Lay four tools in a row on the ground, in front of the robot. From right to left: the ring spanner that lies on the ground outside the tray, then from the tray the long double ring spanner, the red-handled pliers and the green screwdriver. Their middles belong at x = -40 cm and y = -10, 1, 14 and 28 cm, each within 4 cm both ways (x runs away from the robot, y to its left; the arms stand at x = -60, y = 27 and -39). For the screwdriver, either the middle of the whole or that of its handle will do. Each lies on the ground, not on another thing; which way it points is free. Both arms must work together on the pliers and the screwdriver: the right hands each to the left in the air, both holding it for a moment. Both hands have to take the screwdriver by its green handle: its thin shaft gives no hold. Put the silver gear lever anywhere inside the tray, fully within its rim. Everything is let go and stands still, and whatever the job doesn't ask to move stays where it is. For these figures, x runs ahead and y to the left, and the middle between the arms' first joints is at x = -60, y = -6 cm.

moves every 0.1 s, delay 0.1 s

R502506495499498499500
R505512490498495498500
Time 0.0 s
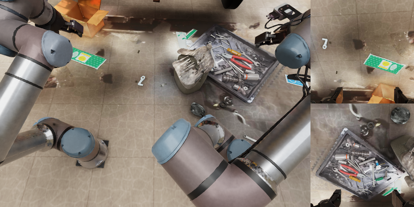C563 R612634379505588548400501509088 L416635393503588547400500506088

R511527476494489495493
R516540464492484493493
R522557448488477490486
R527570437486472488486
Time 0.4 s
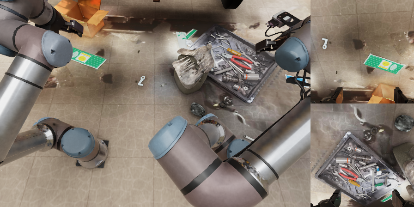C563 R615641372505590544400506499084 L416635393503588547400500506088

R530579429484468488483
R531584424483465488486
R532586422482463489483
R532587421482462491486
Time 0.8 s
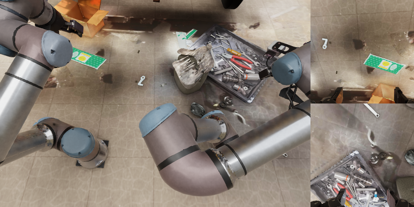C563 R621658358504594534404513475072 L416635393503588547400500506088

R532588420482461492483
R532588420483461494486
R532588420483461495484
R533588420483461496487
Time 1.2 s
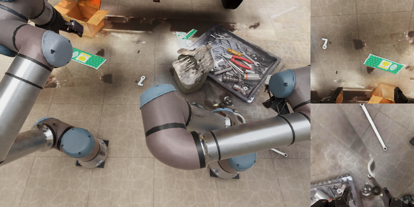C563 R629679338502598520418513444058 L416635393503588547400500506088

R530582425484463497485
R528577430485466498488
R522562444488472500490
R517548456491478500493
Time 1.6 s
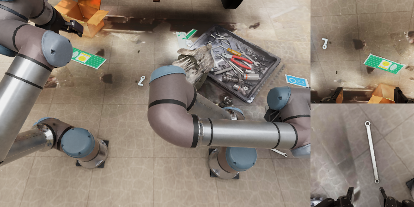C563 R636699320501600507440506420045 L416635393503588547400500506088

R511531471494486501500
R506519482496492500500
R503510490498496500500
R502505495
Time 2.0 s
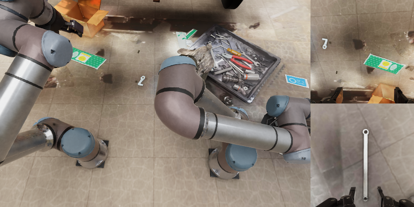C563 R639708312500600501452501412040 L416635393503588547400500506088

R501502498
hold
hold
hold
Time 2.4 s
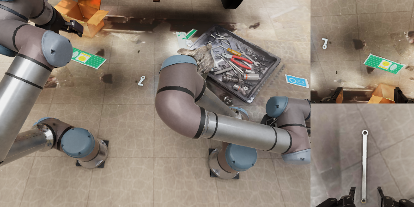C563 R639709311500600500453500412040 L416635393503588547400500506088

hold
R503507499
R506515497
R514533494500500500493
R521550491500500500493
R524562490500500500490
R523569489500500500490
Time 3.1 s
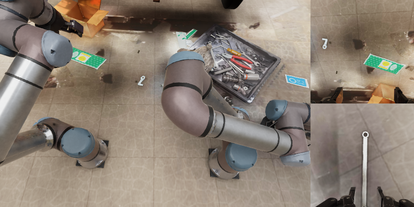C563 R642716309500600500453500412038 L416635393503588547400500506088

R517563492500500500494
R511555495
R506539497
R502527499
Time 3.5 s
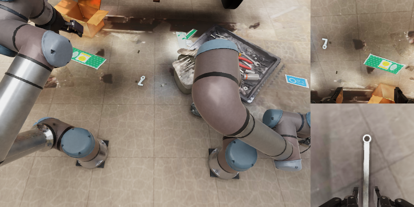C563 R647731307500600500453500412030 L416635393503588547400500506088

R501516499
R500509500
R500505500500500500470
R500502500500500500470
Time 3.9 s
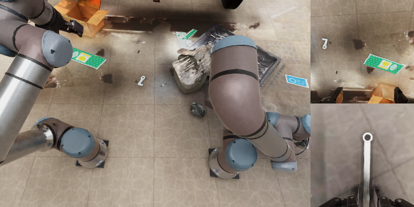C563 R647736307500600500453500412030 L416635393503588547400500506088

R500501500500500500470
hold
R500500500500500500480
R500500500500500500488
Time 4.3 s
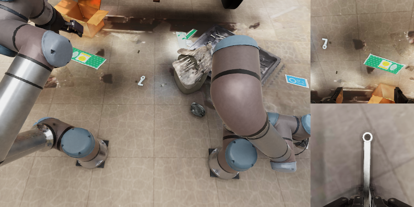C563 R647736307500600500453500412012 L416635393503588547400500506088

R500500500500500500488
R500493500500500500488
R500486500
R498470502
R496455505499501500490
R485443515497503499490
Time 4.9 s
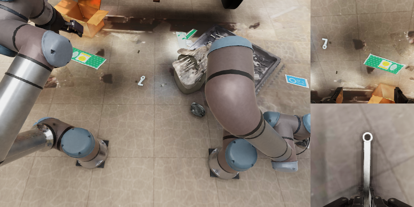C563 R647733307500600500453500412012 L416635393503588547400500506088

R474436525495505499490
R454438539493508498490
R438443549491510497490
R423451554490513496490
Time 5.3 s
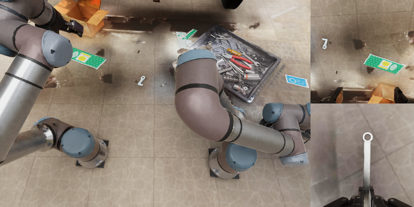C563 R642720313500600496450497414012 L416635393503588547400500506088

R412458555490516496490
R404466550491518495490
R398472545492520495490
R393479536494522494490
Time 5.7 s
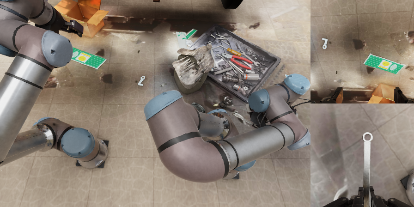C563 R622709327501599488439491421012 L416635393503588547400500506088

R390485530495524494490
R386492522497526494490
R384497516499527494490
R381503511501529495490
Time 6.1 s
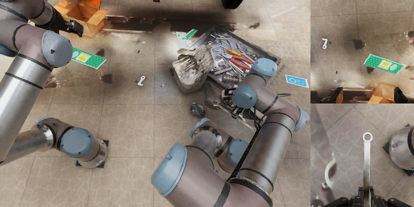C563 R597706336503599483425491435012 L416635393503588547400500506088

R379508506503531495490
R378514502505533496490
R377518500507534496490
R377523498509536497490
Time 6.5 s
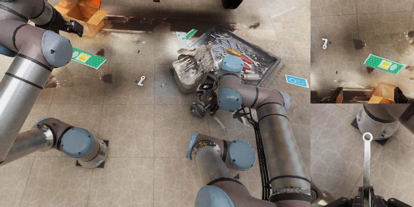C563 R569707339503599484411495455012 L416635393503588547400500506088

R376527497511537498490
R382534497512537500490
R388540497512536501490
R408549496510530501490
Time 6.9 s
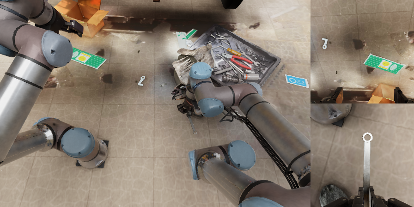C563 R542713340502600492402501482012 L416635393503588547400500506088

R427557496508524502490
R452557496505516501490
R471555497503510501490
R485543498502505501490
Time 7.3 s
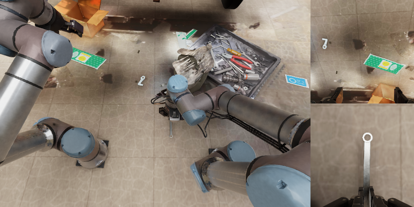C563 R523726340500600499400501504012 L416635393503588547400500506088

R493531498
R497519499501501500518
R498511499500500500518
R499506499500500500518
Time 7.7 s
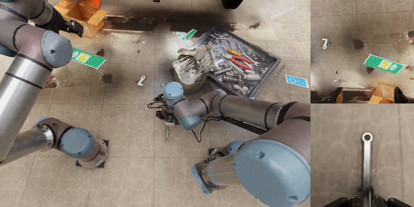C563 R520735340500600500400500507012 L416635393503588547400500506088

R499503500500500500518
R500501500500500500516
hold
hold
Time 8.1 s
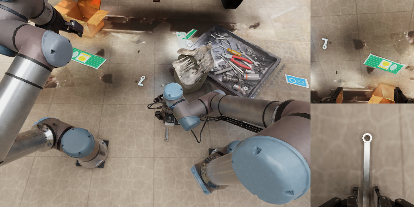C563 R520736340500600500400500507030 L416635393503588547400500506088

hold
R500493500
R500487500
R500469503
R500453506501498500500
R501435518501494500500
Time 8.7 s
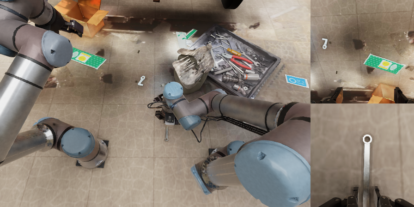C563 R520733340500600500400500507030 L416635393503588547400500506088

R503422528501489499500
R504415546501483499500
R506412559500477499500
R506413572500472499500
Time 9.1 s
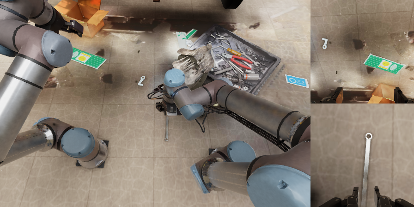C563 R521716346501600500400501499030 L416635393503588547400500506088

R507415581500469498500
R506419588501467498500
R506423593501465498500
R506429598500463498505
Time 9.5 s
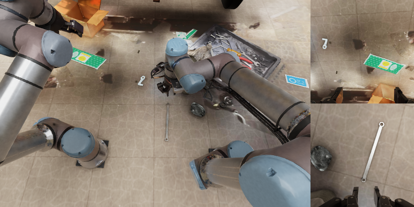C563 R522696365502600501403502474030 L416635393503588547400500506088

R506434602500462498505
R508443606500460498506
R510451609500458498506
R515463611500457499505
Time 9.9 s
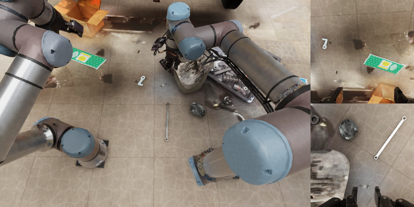C563 R524680389503600502416503445033 L416635393503588547400500506088

R519473613500455499500
R527488612500454499500
R534500611500453499500
R544516606500454499500
